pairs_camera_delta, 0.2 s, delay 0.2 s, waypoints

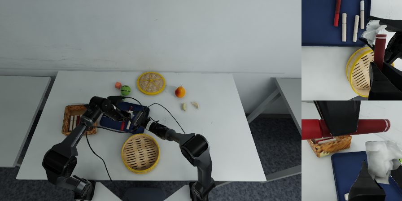R -116 84 1004, -80 -35 49, 53 -79 31, 43. L -145 98 917, 31 38 87, 94 -1 -33, 13. Camera 1045, 2 -54 -84

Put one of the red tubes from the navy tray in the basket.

R: position x=-8 y=-14 z=-18 rotation rx=+0.0 ry=+0.0 rz=+0.1 grip=-5 | L: position x=+0 y=+0 z=+0 rotation rx=-0.2 ry=+0.2 rz=+0.1 grip=-13
